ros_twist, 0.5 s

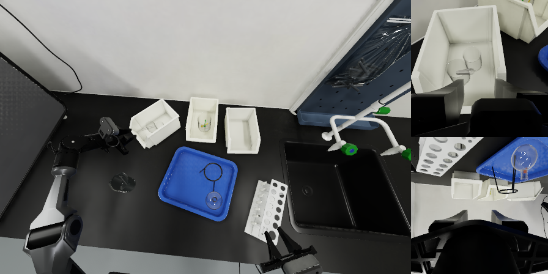R 237 -230 219, 86 29 -41, -32 95 0, 39. L 578 352 161, 61 -52 -59, -69 -72 -8, 35. Camera 280 -5 776, 45 2 -89, 7 -100 1

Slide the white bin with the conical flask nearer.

right_twist: {linear: {x: 0.000, y: 0.000, z: 0.000}, angular: {x: 0.00, y: 0.00, z: 0.00}}
right_gripper: {position: 0.039}
left_twist: {linear: {x: 0.016, y: -0.079, z: -0.037}, angular: {x: 0.00, y: 0.16, z: 0.01}}
left_gripper: {position: 0.034}
